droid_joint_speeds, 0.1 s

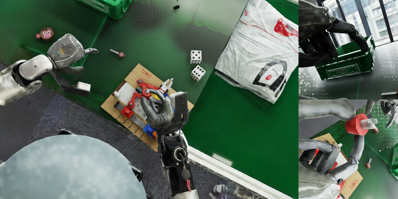R joints -20 2 41 -79 -30 -4 12, 382 48 220, -1 97 25, 87 13 -47, 20, tips 91 102 104, 39 135 132, 15 103 70, -4 109 76, -20 104 68. L joints -12 41 -26 -99 -57 -3 0, 410 292 158, 46 -13 -88, -81 35 -47, 68, tips 100 -93 96, 42 -170 134, 15 -102 70, -3 -112 70, -17 -107 70. Camera 141 -94 1157, 24 13 -96, 47 -88 0

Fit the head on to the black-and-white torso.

[0.00, 0.00, 0.00, 0.00, 0.00, 0.00, 0.00, 1.00, 0.000, 0.000, 0.000, 0.000, 0.000, 0.000, 0.000, 0.000, 0.000, 0.000, 0.000, 0.000, 0.000, 0.000, 0.000, -0.09, 0.11, 0.00, 0.18, -0.08, -0.25, 0.07, 0.17, 0.000, 0.000, 0.000, 0.000, 0.000, 0.000, 0.000, 0.000, 0.000, 0.000, 0.000, 0.000, 0.000, 0.000, 0.000]
